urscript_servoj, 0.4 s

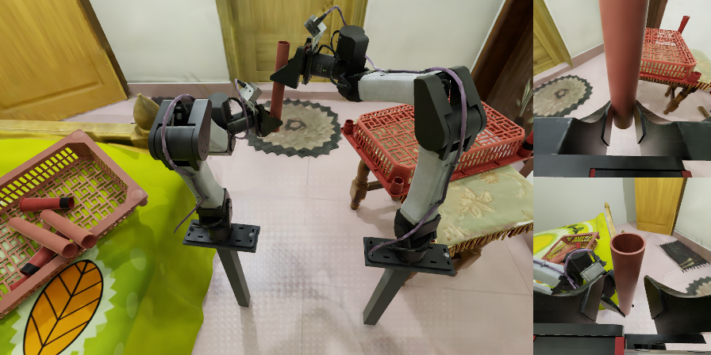R joints 32 96 72 31 -47 14, 343 116 332, 19 98 8, 97 -17 -16, 71. L joints 4 78 22 55 56 0, 330 131 181, 62 -79 -1, -79 -62 1, 33. Camera -406 2 720, 66 16 -73, 16 -98 -7
servoj([0.5525, 1.6828, 1.2598, 0.5446, -0.8203, 0.2430]) # right
rq_move(48) # right
servoj([0.0672, 1.3537, 0.3872, 0.9563, 0.9764, -0.0002]) # left
rq_move(159) # left

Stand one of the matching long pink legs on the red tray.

servoj([0.5693, 1.6981, 1.2785, 0.5284, -0.7675, 0.2254]) # right
rq_move(219) # right
servoj([0.0673, 1.3538, 0.3830, 0.9547, 0.9696, -0.0029]) # left
rq_move(255) # left
